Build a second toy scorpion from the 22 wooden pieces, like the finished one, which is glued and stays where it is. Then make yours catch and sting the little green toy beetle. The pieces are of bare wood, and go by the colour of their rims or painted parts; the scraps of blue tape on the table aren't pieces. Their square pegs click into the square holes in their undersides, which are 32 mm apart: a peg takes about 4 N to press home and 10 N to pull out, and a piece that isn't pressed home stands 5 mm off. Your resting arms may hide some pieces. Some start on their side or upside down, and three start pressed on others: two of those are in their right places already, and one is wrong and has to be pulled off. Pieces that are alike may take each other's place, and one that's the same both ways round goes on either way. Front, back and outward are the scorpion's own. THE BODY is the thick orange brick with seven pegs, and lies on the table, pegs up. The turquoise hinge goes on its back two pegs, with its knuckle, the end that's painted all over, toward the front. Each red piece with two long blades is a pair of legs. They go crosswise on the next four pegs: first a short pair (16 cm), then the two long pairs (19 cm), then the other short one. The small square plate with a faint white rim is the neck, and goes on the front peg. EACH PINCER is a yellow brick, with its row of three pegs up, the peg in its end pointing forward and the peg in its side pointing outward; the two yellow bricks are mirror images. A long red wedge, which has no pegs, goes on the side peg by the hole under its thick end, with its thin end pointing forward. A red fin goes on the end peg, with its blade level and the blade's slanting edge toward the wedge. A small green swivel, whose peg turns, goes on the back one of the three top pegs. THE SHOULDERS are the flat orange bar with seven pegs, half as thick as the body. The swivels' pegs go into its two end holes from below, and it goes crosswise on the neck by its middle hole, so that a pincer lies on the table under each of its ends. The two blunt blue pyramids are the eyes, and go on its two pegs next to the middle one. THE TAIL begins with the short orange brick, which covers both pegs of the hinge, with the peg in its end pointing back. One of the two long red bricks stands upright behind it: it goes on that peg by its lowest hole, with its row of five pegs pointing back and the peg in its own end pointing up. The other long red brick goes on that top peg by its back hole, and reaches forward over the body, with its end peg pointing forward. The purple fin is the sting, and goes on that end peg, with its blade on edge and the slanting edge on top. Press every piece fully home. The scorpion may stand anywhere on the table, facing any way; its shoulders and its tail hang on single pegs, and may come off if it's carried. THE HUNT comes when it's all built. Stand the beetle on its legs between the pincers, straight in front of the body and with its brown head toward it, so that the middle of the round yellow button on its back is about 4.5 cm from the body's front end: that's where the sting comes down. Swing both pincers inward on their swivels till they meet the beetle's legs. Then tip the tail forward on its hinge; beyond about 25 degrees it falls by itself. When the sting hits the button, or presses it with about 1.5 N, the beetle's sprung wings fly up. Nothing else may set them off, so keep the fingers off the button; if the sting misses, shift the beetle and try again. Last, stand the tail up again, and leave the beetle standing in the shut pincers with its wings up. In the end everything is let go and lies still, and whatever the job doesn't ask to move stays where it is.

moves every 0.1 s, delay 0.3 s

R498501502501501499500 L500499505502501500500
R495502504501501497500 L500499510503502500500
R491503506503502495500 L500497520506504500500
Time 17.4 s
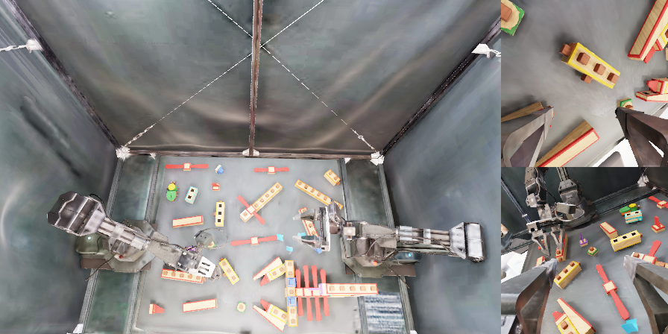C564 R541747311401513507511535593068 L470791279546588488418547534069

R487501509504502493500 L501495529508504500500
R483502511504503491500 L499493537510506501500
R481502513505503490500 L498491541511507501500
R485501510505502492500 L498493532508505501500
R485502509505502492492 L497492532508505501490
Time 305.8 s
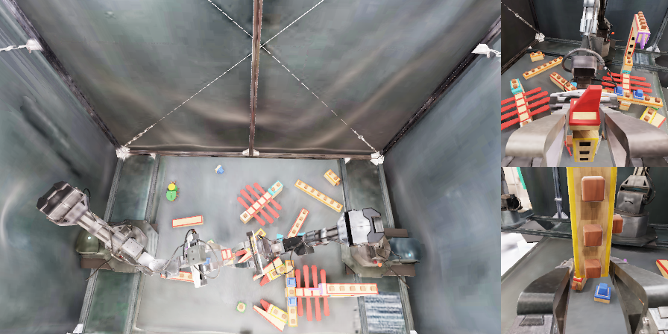C564 R484769287403500476476501597030 L487740289589541521477499597030

L502503501503500501490
L502504501503500501490
L502505500503500501490
L502504500503500501490
L502504501503500501490
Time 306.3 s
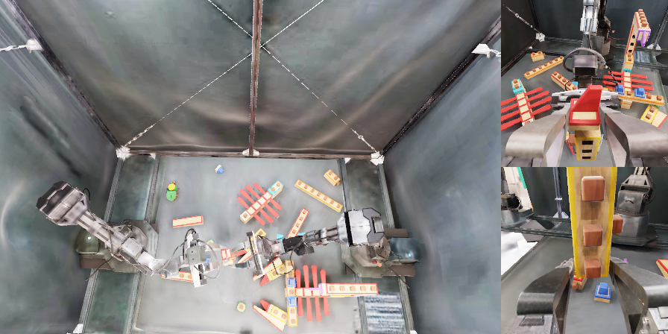C564 R484769287403500476476501597030 L487741289589541521477498597030

L503503500503500500490
L503503500503501500490
L502503500503501500490
L502503501503500501490
L502503502503500501490
L502504501503500501490
L503504501503500500490
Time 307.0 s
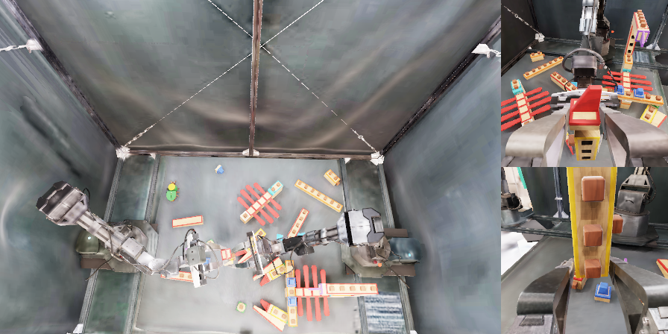C564 R484769287403500476476501597030 L487740289589541521478498597030

L502504502503500500490
L502504502504500501490
L502505501503500501490
L502505502503499501490
L502504501503500501490
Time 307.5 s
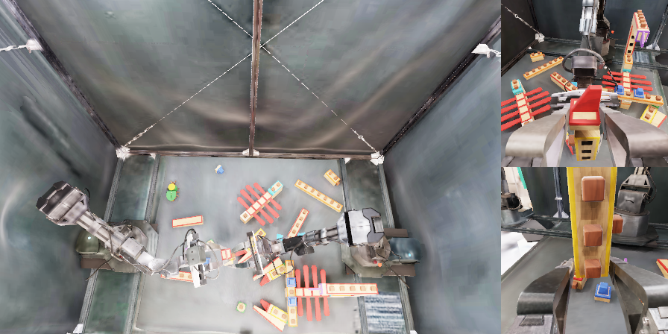C564 R484770287403500476476501597030 L487740289589541521478498597030

L502505501503500501490
L502504501503500501490
L502504501503500501490
L502504501503500501490
L503503501503500500490
L502504501504500500490
L502503501503500501490
L502504501503500501490
L502504501503500501490
L502505500503500501490
L502504501503500501490
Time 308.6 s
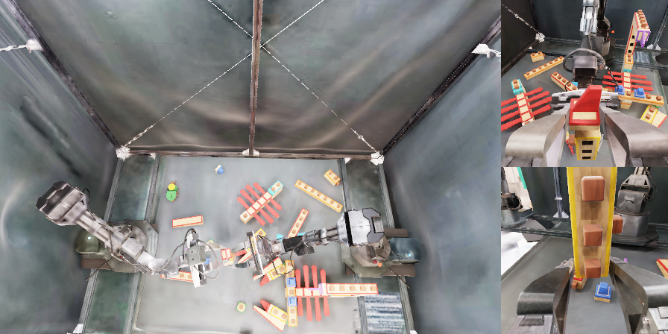C564 R484770287403500476476501597030 L487740289589541521477498597030

L503505500503500501490
L503506499503500501490
L503506499503501501490
L503506498503501501490
L503506499503500501490
L503505499503500501490
L503505499503500501490
L503505500503500501490
L503504499503500500490
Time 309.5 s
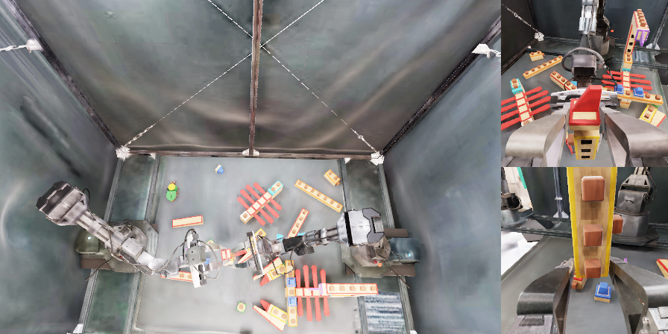C564 R484770287403500476476501597030 L487741289589541521478499598030

L503505499503500501490
L503506499503501501490
L503504500503500501490
L503505500503500501490
L503505501503500501490
L503505500503500501490
L503506500504500501490
L503505501503500501490
L503505500504500501490
L502505500503500501490
L503505500503500501490
L503505500503500501490
L503505500503500501490
L503504499503500501490
L503506500504500501490
L503504499503501501490
L503505499503501501490
L503504500503500501490
L503504501503500501490
L503504501503500501490
L503506501503500501490
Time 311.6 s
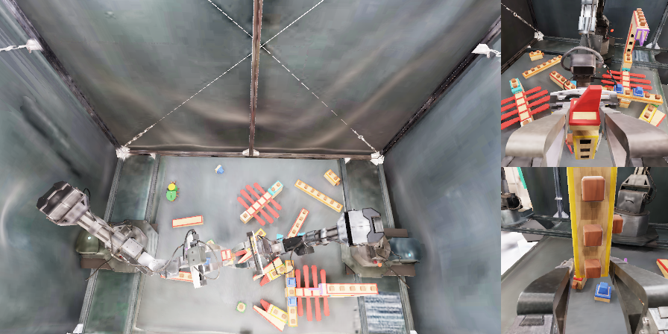C564 R484770287403500476476501597030 L487741288589542521478499598030

L504507502503499501490
L504508503504499502490
L504509503504499502490
L503508502503499502490
L503509502504499502490
L503508502503499501490
L503508502503498501490
L503509501503499502490
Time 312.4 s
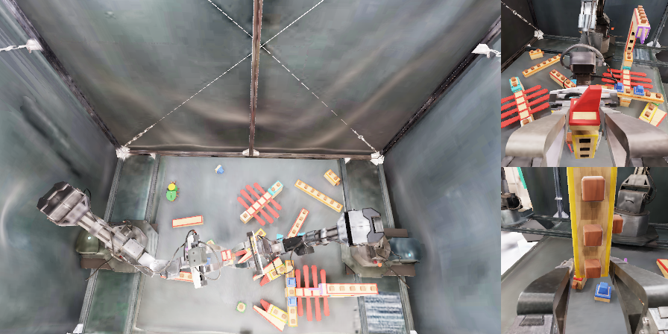C564 R484770287403500476476501597030 L487742288588542521478498597030

L502509502504499502490
L503509500503500502490
L503507501504499502490
L502508501504499502490
L502508500503500502490
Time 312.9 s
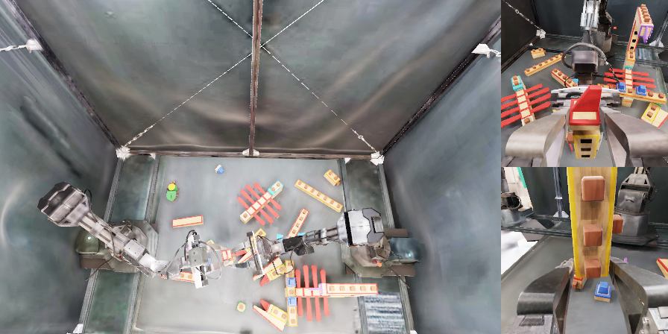C564 R484770287403500476476501597030 L487743289588543523476498597030

L503508500503500502490
L503508501503500502490
L502507501503500501490
L502507500503500501490
L502507501503500502490
L502508500503500502490
L502508501503500502490
L502507501503500501490
L502507501503500502490
L502508501503500502490
L502507500503500502490
L502508501503500502490
L502507501503500501490
L502508501503500502490
L502508501503500502490
L502508501503500502490
L503508501503500502490
L502508501503500502490
L502507501503500501490
L502507501503500501490
L502508501503500502490
L502506500503500501490
L501504499
L500502498503501500490
L500499497
L501501498
L501502499
L502504500
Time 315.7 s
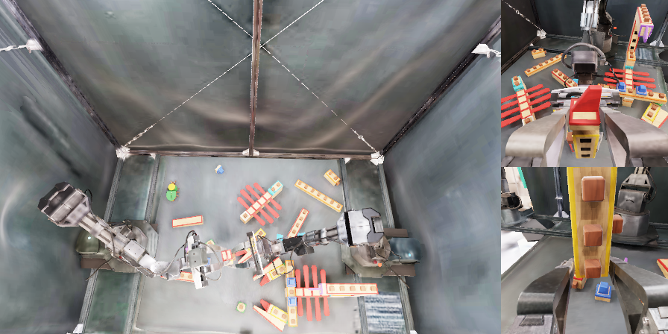C564 R484770287403500476476501597030 L487742288588542523476497597030

L502505500
L502507500503500502490
L502509501503499502490
L502508502503499502490
L502508501503499502490
L503508501504500502490
L503508502504499502490
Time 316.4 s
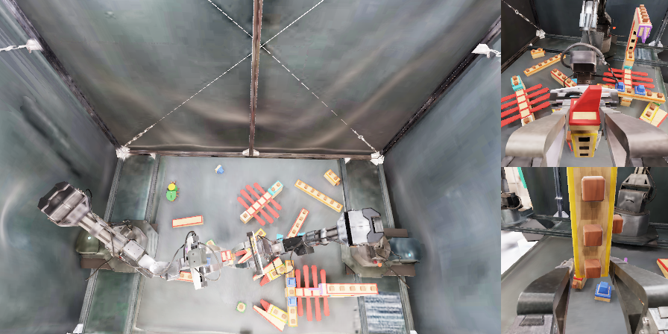C564 R484770287403500476476501597030 L487743288588542522476498597030

L503508502503500501490
L503507502503500501490
L503507501503500501490
L502508502503499502490
L502508502504499502490
L502508502503499502490
L502508502503500502490
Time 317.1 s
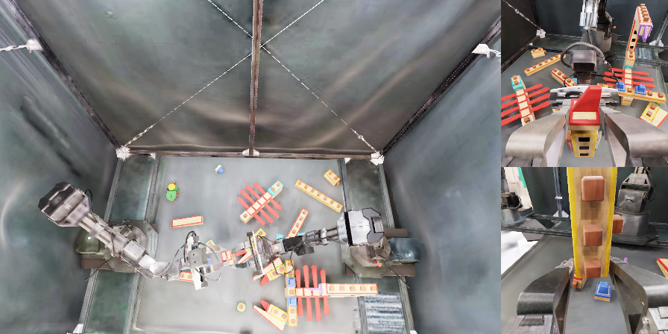C564 R484770287403500476476501597030 L487743288588543523476498597030

L503507501503500501490
L502508502503500502490
L502507502503499502490
L502507502503499502490
L502508501503500502490
L503507501503500501490
L503507502503500501490
L502508502503499502490
L502508502503499502490
L502508502503500502490
L502508502503500502490
L502508502503499502490
L502508502503499502490
L502508502503500502490
L502508502503500502490
L502508502503499502490
L502508502503499502490
L502508502503499502490
L502505502503500501490
L502503501503501500490
L502502503503501500490
L502499503503501500490
L502501504503501500490
L503503505503500501490
L503505505503499501490
L503507504503499501490
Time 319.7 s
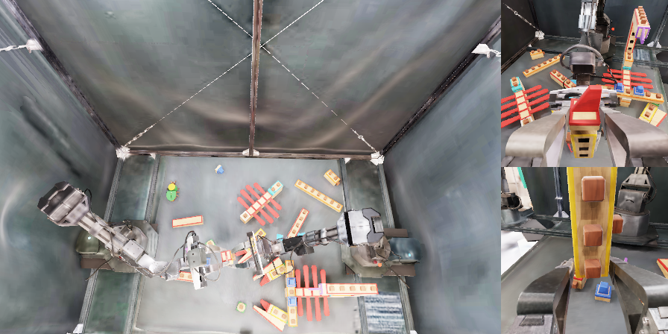C564 R484770287403500476476501597030 L487742288588542522477498597030

L502509503504498502490
L502510503504498502490
L502510502504499502490
L502510501503499502490
L502510500503499502490
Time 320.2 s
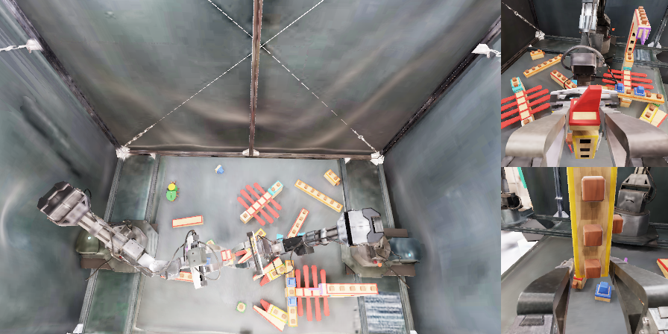C564 R484770287403500476476501597030 L487742288588542522477498597030

L502510499503500502490
L501508499503500502490
L502507499503500501490
L502508499503500502490
L502507500503500502490
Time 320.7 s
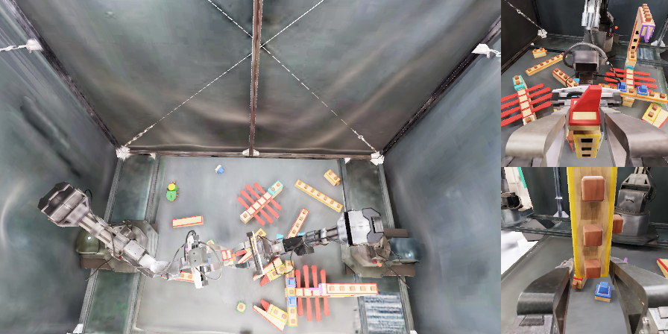C564 R484770287403500476476501597030 L487743289587543523475497597030

L502508500504500502490
L502508499504500501490
L502508499503500502490
L502507500503500502490
L502507500503500502490
L502508501503500502490
L502508500503500501490
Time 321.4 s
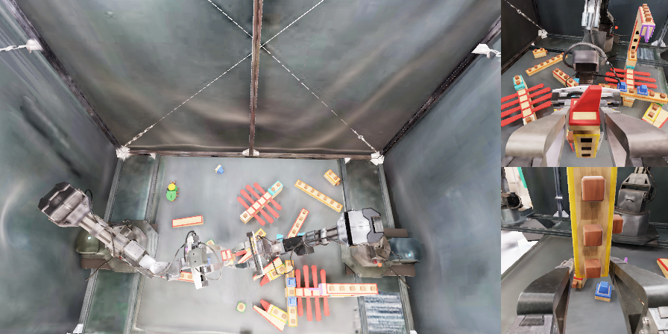C564 R484770287403500475475501597030 L487743289587543524475497597030

L502508500503500502490
L502508500503500502490
L502507500503500502490
L502508500503500502490
L502507500503500502490
L502508500503500502490
L502508500503500502490
L502507500503500501490
L502507500503500501490
L502508500503500502490
L501509500503500502490
L502507501503500502490
L502508500503500502490
L502508500503500502490
L502504500503500502490
L502500500503500501490
L502495500
L502489500
L503486499502500499490
L502487499501500498490
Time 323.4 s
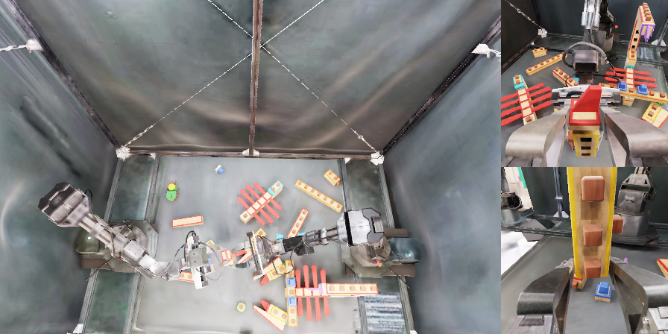C564 R484770287403500476476501597030 L487743288587543524475497597030

L503492499501501498490
L503493499501501497490
L503500499
L503505500
L503509500503500500490
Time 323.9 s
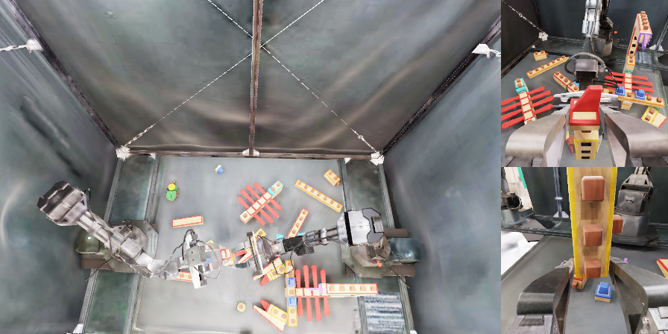C564 R484770287403500476476501597030 L487738288588542523475499597030

L502512500504500501490
L502512500504500501490
L502513500504500501490
L503512500504500502490
L502512500504501502490
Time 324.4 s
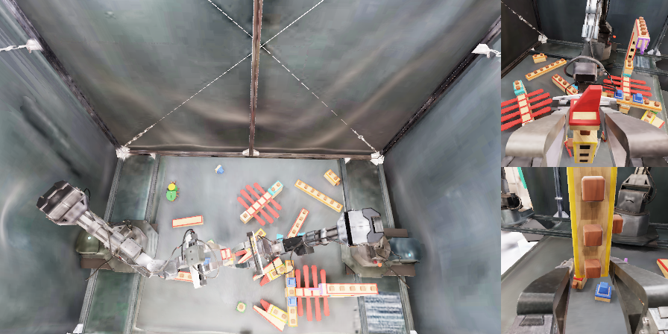C564 R484770287403500476476501597030 L487737288589540523475501597030

L502511500504501502490
L502509501503500501490
L502507501503500501490
L502508501504500501490
L502509501504500502490
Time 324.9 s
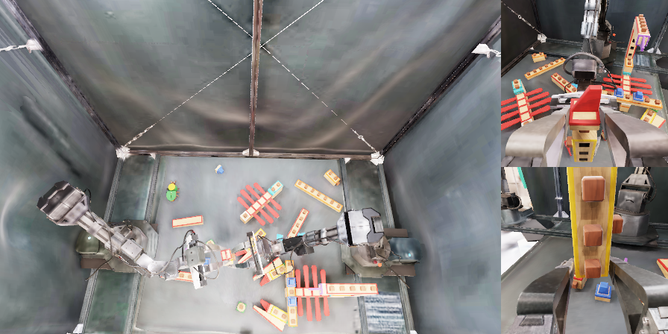C564 R484770287403500476476501597030 L487739288589540523475500597030

L502508501503500501490
L502509501503500502490
L502509501504500502490
L502508502504500502490
L502508501504500502490
L502508502504500502490
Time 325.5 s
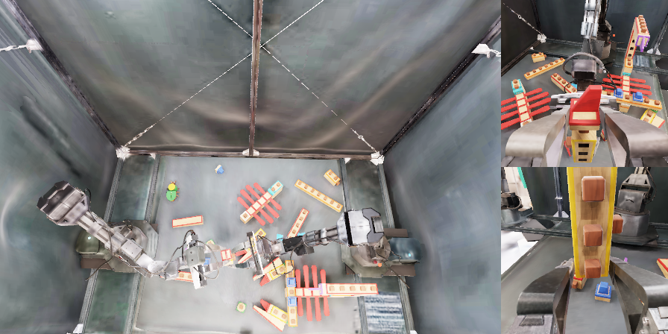C564 R484770287403500476476501597030 L487739288589540522475501597030

L502508501504500501490
L502507501504500501490
L502507501504500501490
L502508501503500502490
L502508501503500502490
L502508501504500501490
L502507501504500501490
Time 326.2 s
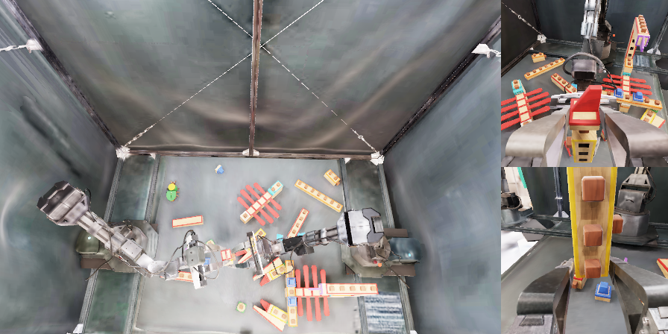C564 R484770287403500476476501597030 L487739288589540523475500597030

L502507501504500501490
L502507501503500502490
L502508501503500502490
L502508501503500502490
L502507501504500501490
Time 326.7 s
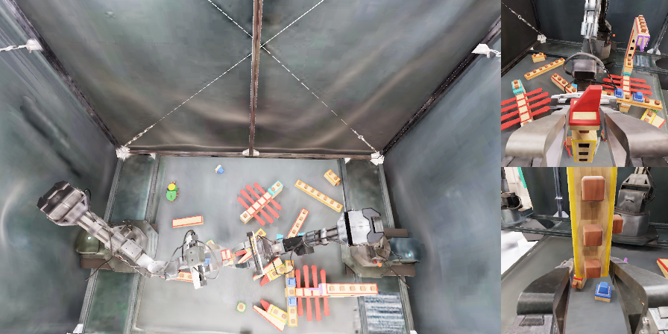C564 R484770287403500476476501597030 L487739288589540523475500597030

L502507501504500501490
L503506501504500501490
L502506501504500501490
L502508501504500502490
L502509501504500502490
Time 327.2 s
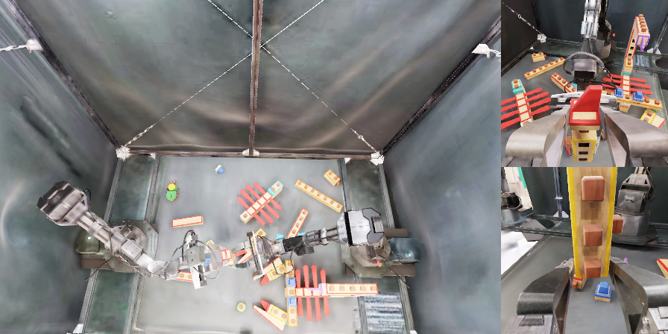C564 R484770287403500476476501597030 L487739288589540523475500597030

L502511500504499502490
L502512500504499503490
L502511500504499502490
L502511500503499502490
L502510500503499502490
L502509501504500502490
L502509500504500502490
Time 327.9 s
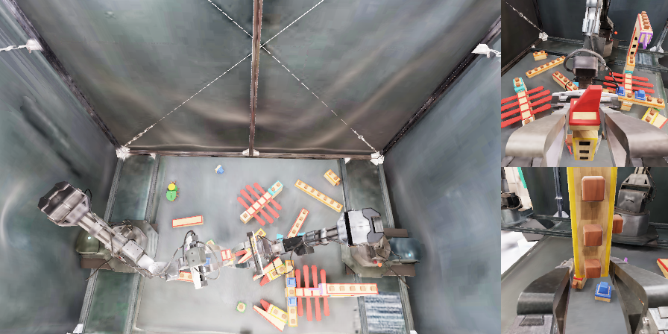C564 R484770287403500476476501597030 L487740288588541524474500597030

L501507500504500502490
L502508500503500502490
L502507500503500501490
L502506500504500501490
L502507500504500501490
L502506500504500501490
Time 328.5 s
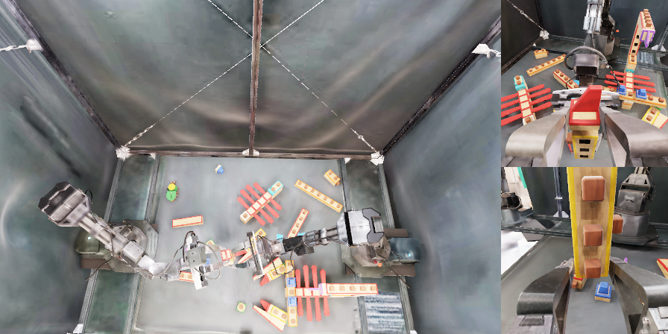C564 R484770287403500476476501597030 L487741288588542525473499596030

L502507500503500501490
L502506501503500501490
L503506500504501501490
L502507500504500501490
L502506501503500501490
L502507501503500502490
L502507500503500502490
L502506501504500501490
L503506500504501501490
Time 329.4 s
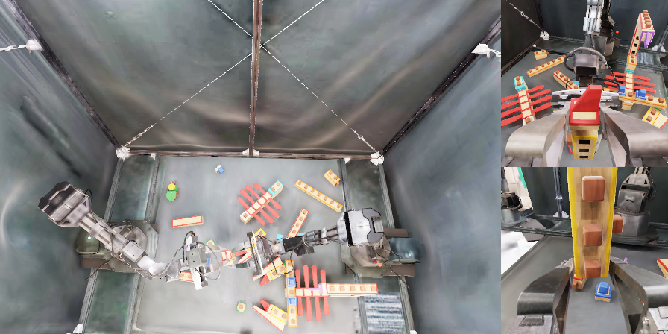C564 R484770287403500476476501597030 L487741288588541525473499596030

L503506500504501501490
L502506501504500501490
L502506502504500501490
L502506501504500501490
L502507501504500501490
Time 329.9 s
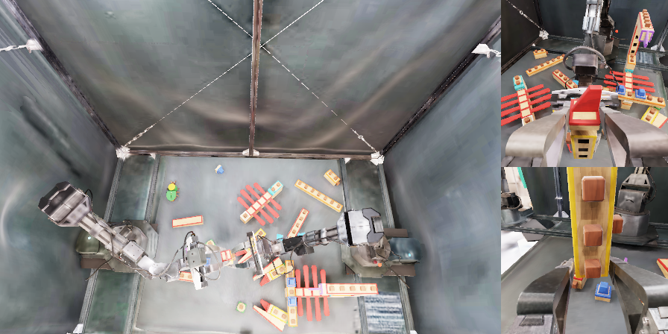C564 R484770287403500476476501597030 L487741288588541524473500596030

L502506501503500501490
L502507501503500501490
L502508501504500502490
L502509502504500502490
L503509503504499502490
L503509503504499502490
L503509503504499502490
L503508503503500502490
L502508503503499502490
L503506503503499501490
L503505503504499501490
L503506503504500501490
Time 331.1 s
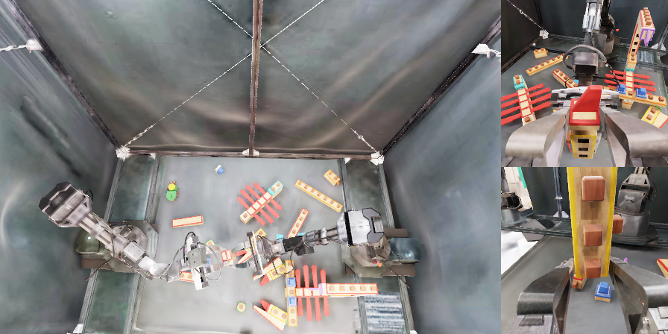C564 R484770287403500476476501597030 L487742288587542525473499596030

L503506503504500501490
L503505503504500501490
L502506503503499501490
L502507503504499501490
L502506503504500501490
L502507503504500501490
L502506503503500501490
L502506503503500501490
L502506503503499501490
L502505503503499501490
L502506503503499501490
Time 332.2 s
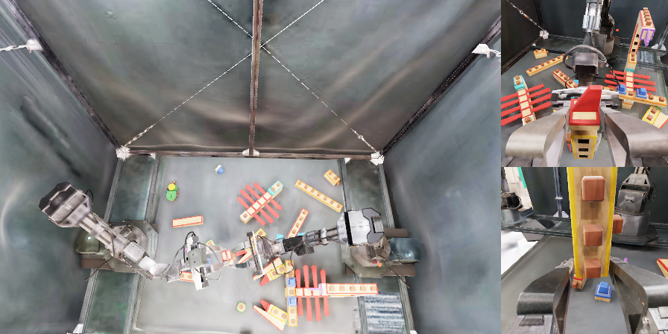C564 R484770287403500476476501597030 L487742288588542525473499596030

L502506502503500501490
L502507503503500502490
L502507503503499502490
L502506504503499501490
L502505504504499501490
L503505503504499501490
L503505503504500501490
L503506502503500501490
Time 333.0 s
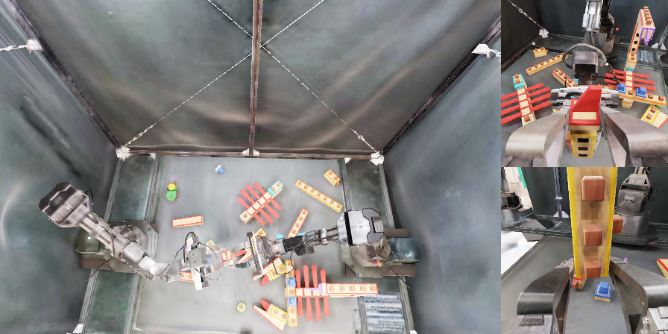C564 R484770287403500476476501597030 L487742288587542525473499596030

L503506503504500501490
L503506503504500501490
L503505503504499501490
L502506504504499501490
L503506505503499501490
L503506504503500501490
L503505504503499501490
L502505504504499501490
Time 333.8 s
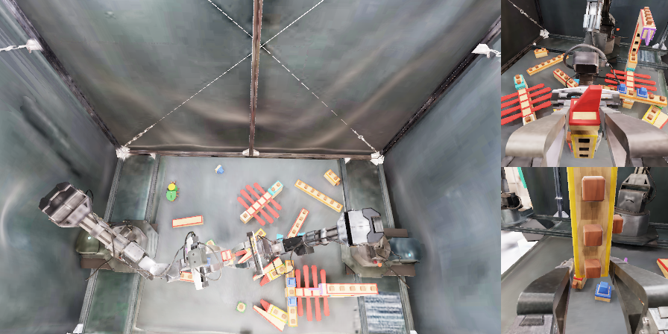C564 R484770287403500476476501597030 L487742288587542525473499596030

L502505503503499501490
L502505503504500501490
L502505503503500501490
L503505502503500501490
L502506503503499501490
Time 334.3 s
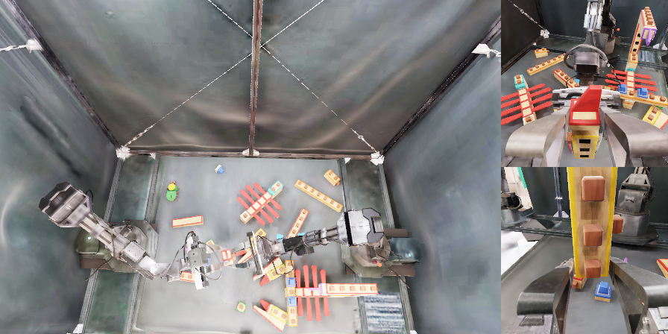C564 R484770287403500476476501597030 L487742288587542525473499596030

L502505503504499501490
L502506503504500501490
L503505503503500501490
L502505503503499501490
L502505504503499501490
L502505503504500501490
L502506502503500501490
L502505503504500501490
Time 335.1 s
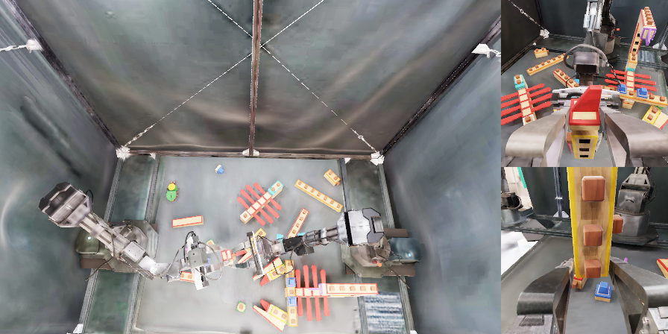C564 R484770287403500476476501597030 L487742288587542525473499596030

L502505503503500501490
L502506503503499501490
L502505503504499501490
L502505503504499501490
L503505503503500501490
L503505502503500501490
L502505502503500501490
L502505503504499501490
L502505503503500501490
L502506503503500501490
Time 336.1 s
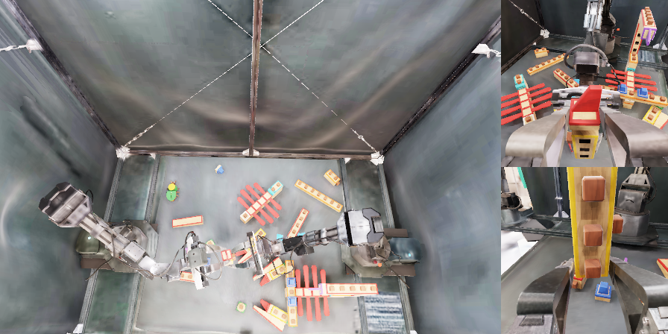C564 R484770287403500476476501597030 L487742288587542525473499596030

L502506502503500501490
L502506503504499501490
L502507503504499501490
L502508503504499502490
L502510502503499502490
L502510503504499502490
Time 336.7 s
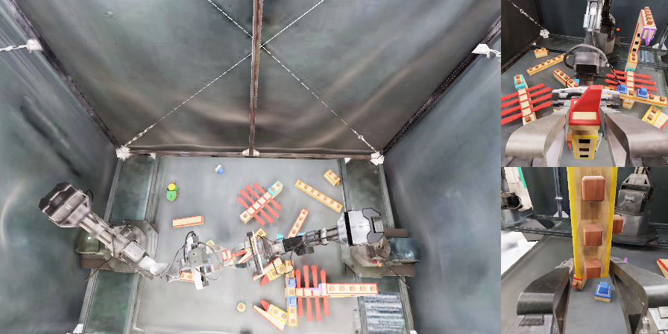C564 R484770287403500476476501597030 L487742288587542525473499596030

L503510503504499502490
L502510502504499502490
L502511502504498502490
L502510502503499502490
L502509502503499502490
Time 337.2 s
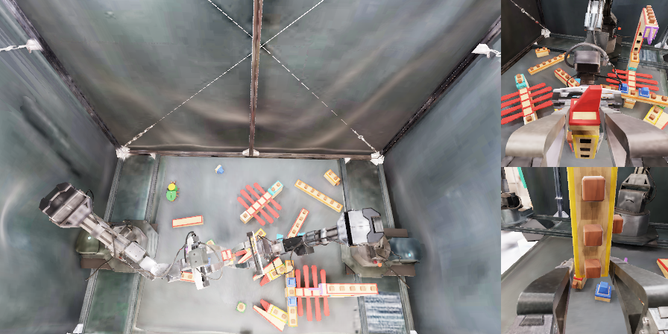C564 R484770287403500476476501597030 L487743289587542526472498596030

L502510501503499502490
L502510501503499502490
L502510502503500503490
L502509501503500502490
L502509502503500502490
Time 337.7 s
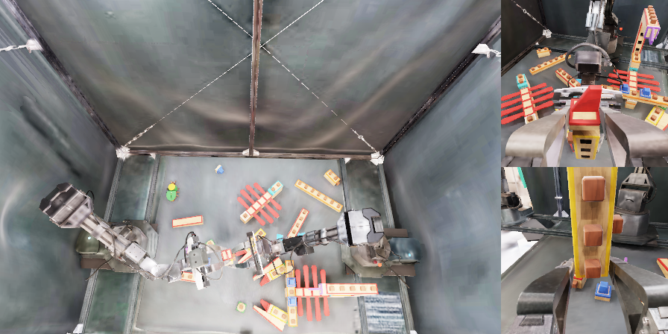C564 R484770287403501476476501597030 L487743289587542527471498596030

L502509502503499502490
L502509502503499502490
L502509502503499502490
L502509502503499502490
L502510502503499502490
L502510501503499502490
L502509502503499502490
L501509502503500502490
L502509502503500502490
L502510502503499503490
